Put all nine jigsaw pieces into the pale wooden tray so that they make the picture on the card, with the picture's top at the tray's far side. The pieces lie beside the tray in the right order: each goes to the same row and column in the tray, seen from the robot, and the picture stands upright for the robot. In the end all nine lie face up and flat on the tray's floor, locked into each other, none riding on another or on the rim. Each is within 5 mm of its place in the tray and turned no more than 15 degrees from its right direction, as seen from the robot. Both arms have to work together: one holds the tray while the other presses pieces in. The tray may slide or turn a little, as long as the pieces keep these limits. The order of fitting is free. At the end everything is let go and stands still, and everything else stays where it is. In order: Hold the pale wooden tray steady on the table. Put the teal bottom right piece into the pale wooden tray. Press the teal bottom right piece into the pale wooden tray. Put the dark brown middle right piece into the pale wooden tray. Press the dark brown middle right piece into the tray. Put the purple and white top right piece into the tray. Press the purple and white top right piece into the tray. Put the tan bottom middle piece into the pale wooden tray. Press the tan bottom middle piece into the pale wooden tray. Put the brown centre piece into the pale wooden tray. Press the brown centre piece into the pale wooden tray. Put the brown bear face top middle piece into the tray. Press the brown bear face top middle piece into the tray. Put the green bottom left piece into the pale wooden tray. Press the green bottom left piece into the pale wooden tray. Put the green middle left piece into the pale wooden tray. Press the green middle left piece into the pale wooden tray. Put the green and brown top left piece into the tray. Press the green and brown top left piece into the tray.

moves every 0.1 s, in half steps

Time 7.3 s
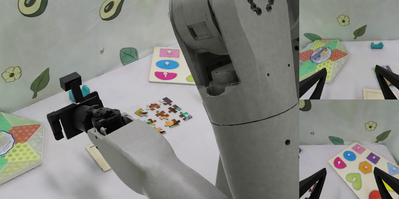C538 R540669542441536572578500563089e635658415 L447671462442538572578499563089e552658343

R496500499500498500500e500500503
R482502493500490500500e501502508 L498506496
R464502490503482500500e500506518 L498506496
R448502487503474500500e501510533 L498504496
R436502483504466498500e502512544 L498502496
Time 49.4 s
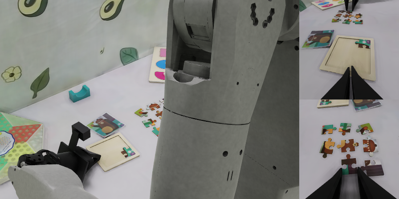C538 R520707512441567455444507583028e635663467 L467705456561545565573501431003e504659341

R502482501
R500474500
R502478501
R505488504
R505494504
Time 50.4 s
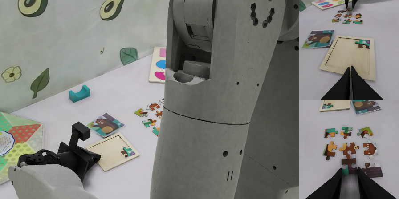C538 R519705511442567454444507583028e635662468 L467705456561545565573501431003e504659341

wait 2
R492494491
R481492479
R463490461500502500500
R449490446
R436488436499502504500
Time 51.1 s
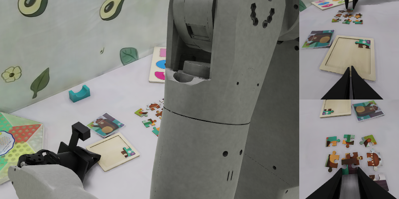C538 R515703506442568455445508583028e633663466 L467705456561545565573501431003e504659341

R437490441499504504500
R448492453
R449494452
R443494449502504501500
R445492454
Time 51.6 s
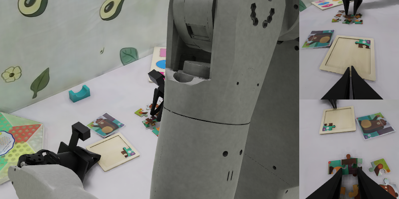C538 R502703492441568457448508585028e626666458 L467705456561545565573501431003e504659341

R442490451
R441494455500502503500
R445494459500504503500
R448496456
R454500458500502500500
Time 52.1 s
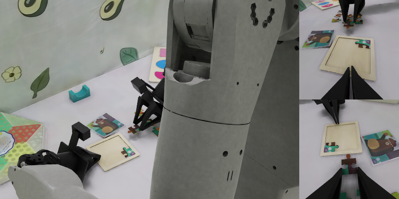C538 R490702481440568458449508586028e619667453 L467705456561545565573501431003e504659341

R457502467
R464500472
R470504480502502501500
R476506482
R483502489
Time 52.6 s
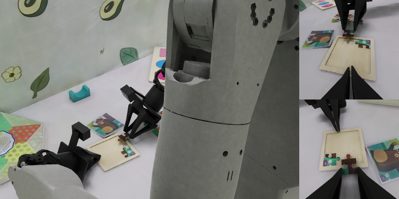C538 R485703476439568458450508586028e614668449 L467705456561545565573501431003e504659341

R489500488
R492502488
R493504486
R493502484
R494504482
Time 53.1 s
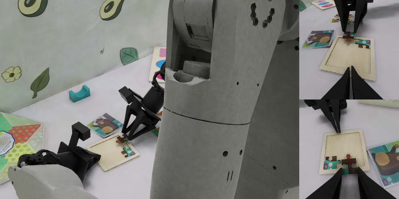C538 R484704474439568459450507586028e614668449 L467705456561545565573501431003e504659341

R494506482
R494506482
R495502488
R496502492
R495500493
R495500493
R495500493
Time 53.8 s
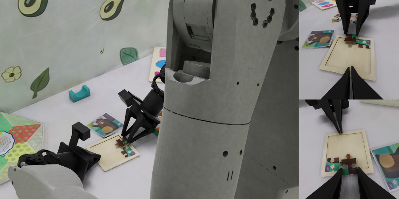C538 R483704472439568459450507586028e614668447 L467705456561545565573501431003e504659341

R497500495
hold
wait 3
R500502497
R501502496
R500502494498502499500
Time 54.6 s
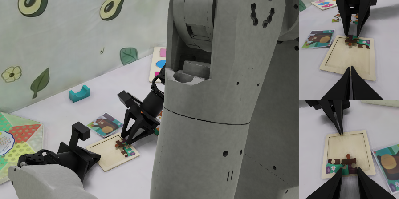C538 R483705471439568459450508587028e614668447 L467705456561545565573501431003e504659341

R500504494
R500504494
R500504494
R498504496
R498502496
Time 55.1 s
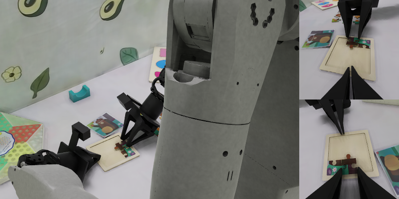C538 R483706470439568459451508587028e614668446 L467705456561545565573501431003e504659341

hold
hold
R500500500500500500514
R500500500500500500507
hold
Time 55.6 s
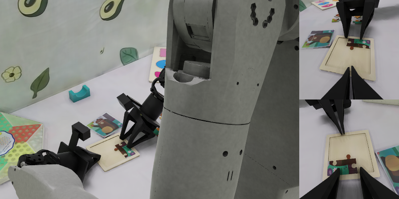C538 R483706470439568459451508587037e614668445 L467705456561545565573501431003e504659341

hold
hold
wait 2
R498490499
R498480499
R478482492
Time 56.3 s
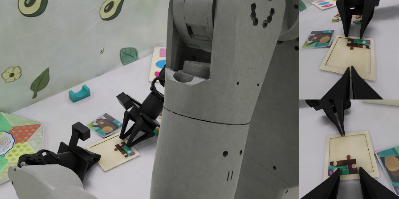C538 R483705470439568459452508587036e614668445 L467705456561545565573501431003e504659341

R458488488
R469498487499500502470
R488500495500500503470
R505516504502500501484
R512530510
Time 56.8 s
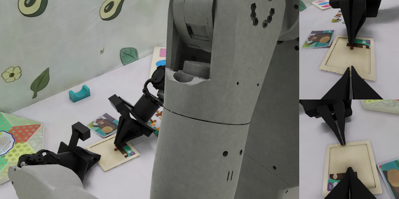C538 R477704466438567459451508587000e610668444 L467705456561545565573501431003e504659341

R516524509498500499506
R518512507498500499505
R512508510501500498505
R507508516501502498505
R501508514
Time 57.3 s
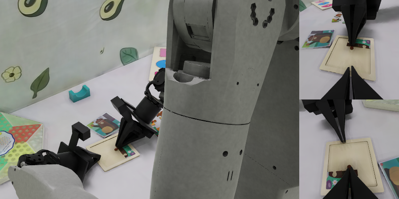C538 R478706467438566458450507586002e611668444 L467705456561545565573501431003e504659341

R495508512
R498508506
R500510500
R507510498
R513510500
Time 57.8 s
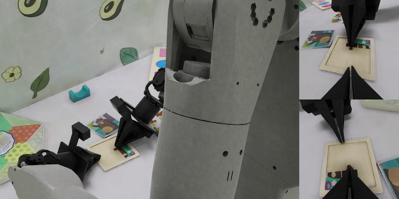C538 R478706467438566459450508587003e610668444 L467705456561545565573501431003e504659341

R517510504
R518508507
R511508509
R501508508
R499502507
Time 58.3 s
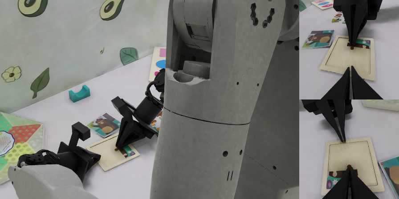C538 R478706467437566459451507587003e611668443 L467705456561545565573501431003e504659341

R498496506
R499484510
R501472517
R500478516
R498488512
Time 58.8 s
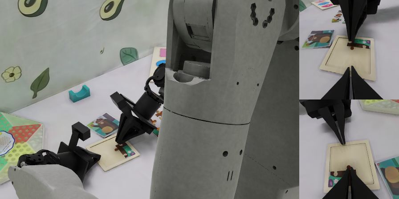C538 R478703467438567459451508587003e610668444 L467705456561545565573501431003e504659341

R501496508
R502500507
R502500507
R500498506
R500498506
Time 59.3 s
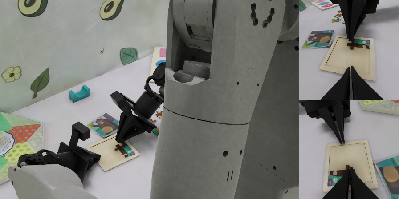C538 R478702468438567459451508587003e610668445 L467705456561545565573501431003e504659341

hold
hold
hold
hold
hold
R506496515500500500535
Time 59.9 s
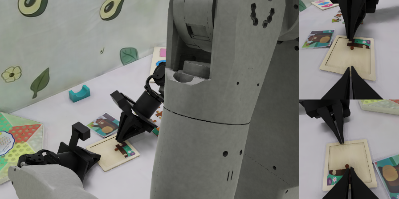C538 R479702469438567459451508587009e611668446 L467705456561545565573501431003e504659341

R510494532500500500535
R520492556500500500522
R530492567500498500505
R522496548
R525498545
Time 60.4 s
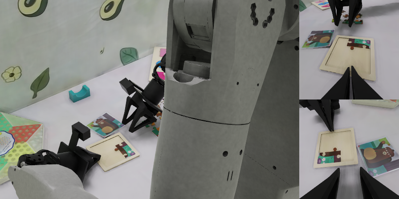C538 R484701482439568459451508587037e613668453 L467705456561545565573501431003e504659341

R531498547
R533496554500496500500
R538500569
R538498569
R538502561500498500500
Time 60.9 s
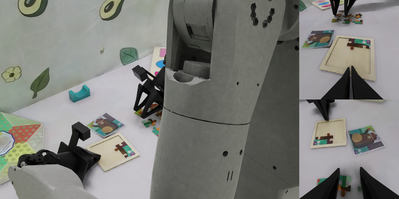C538 R492700494439567458449508586037e617667460 L467705456561545565573501431003e504659341

R540504558
R541504560501498498500
R541502560
R541504560500498500500
R542504559
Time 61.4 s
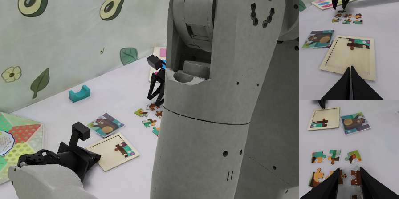C538 R503701511440567457447508585037e622665469 L467705456561545565573501431003e504659341

R542506559500496500500
R539506556
R534508552
R529506543
R517504520
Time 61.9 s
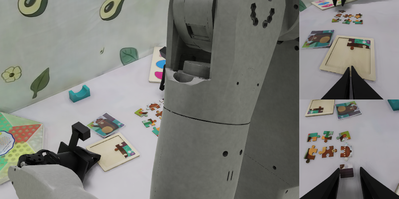C538 R511702523441568456446508584037e625663475 L467705456561545565573501431003e504659341

R512506513
R512508513
R514512517500498500500
R509510508e510494513
R501506493e509496505
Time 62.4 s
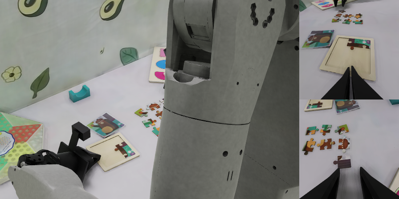C538 R514704526441568455446508584037e626662477 L467705456561545565573501431003e504659341

R498508487
R494508482
R494508479
R494508479
R495510478
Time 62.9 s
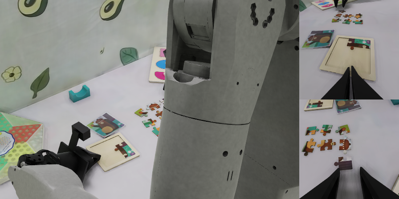C538 R514704525441568456446507584037e627662477 L467705456561545565573501431003e504659341

R496508483
R498506487
R498504490
R498504490
R496504492
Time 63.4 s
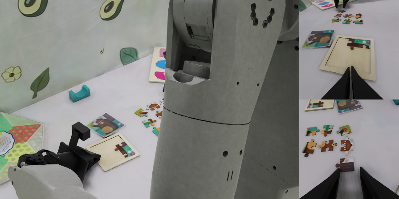C538 R514705524441568456446508584037e627662476 L467705456561545565573501431003e504659341

R498504496
hold
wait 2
R501504498
R501508496
R501510493
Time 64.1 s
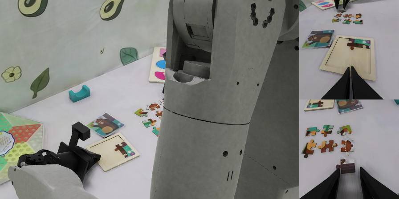C538 R513706523441568456446507584037e627662476 L467705456561545565573501431003e504659341

R499510492
R499512492
R499514492
R500510494
R501506496
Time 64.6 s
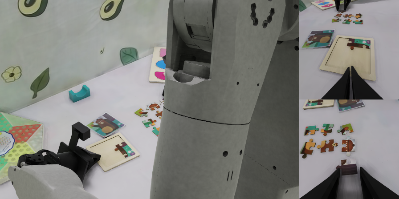C538 R513707522441568456446507584037e627663475 L467705456561545565573501431003e504659341

R501506496500500500486
R501506496500500500486
R500506497500500500492
R500506500
R500506500
R500504500
R500504500501500498506
R500506500
R499500502
R499494504
R497484503
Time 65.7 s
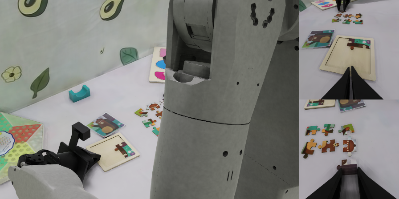C538 R514707521441568455445507583028e627663475 L467705456561545565573501431003e504659341

R499474502
R499478502
R500484503
R503492503
R503492503
R502492504
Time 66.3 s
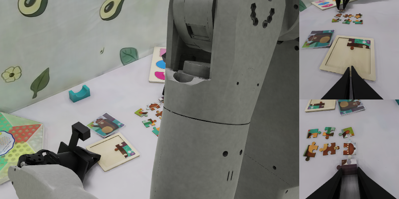C538 R513705521441568456445507583028e627663475 L467705456561545565573501431003e504659341

R503494503
R502496501
hold
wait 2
R492494488
R484492476
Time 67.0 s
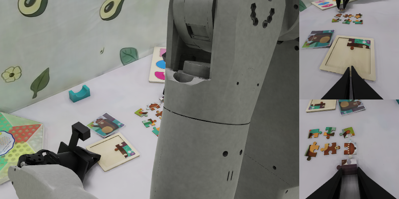C538 R513704521442568456445508583028e627663475 L467705456561545565573501431003e504659341

R466490456
R455490441500502500500
R463494453
R465496455
R459500452
